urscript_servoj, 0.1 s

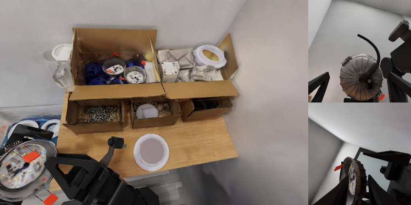R joints 3 14 32 -119 -109 20 18, 292 -1 201, 44 65 62, 40 47 -78, 31. L joints 36 -33 -62 97 42 -51 61, 292 44 219, -15 -53 83, -97 24 -3, 98. Camera 237 -144 503, 47 -19 -86, -14 -98 14
servoj([0.0560, 0.2476, 0.5605, -2.0683, -1.8993, 0.3411, 0.3081]) # right
rq_move(175) # right
servoj([0.6209, -0.5716, -1.0767, 1.7012, 0.7363, -0.8856, 1.0578]) # left
rq_move(4) # left

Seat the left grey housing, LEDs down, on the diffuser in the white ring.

rq_move(255) # right
servoj([0.6268, -0.5557, -1.0864, 1.7218, 0.7483, -0.8795, 1.0270]) # left
rq_move(1) # left
